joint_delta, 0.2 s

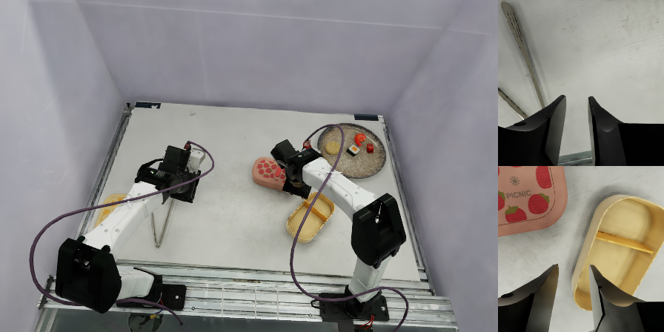R joints 33 107 87 -60 25 53, 330 -138 97, 36 -28 -89, -38 -91 13, 33. L joints -16 76 58 -42 0 0, 291 224 121, 48 -13 -87, -26 -96 0, 25. Camera -123 32 950, 54 0 -84, 5 -100 3

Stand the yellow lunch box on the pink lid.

R473469457493454585501 L500500500500500500501
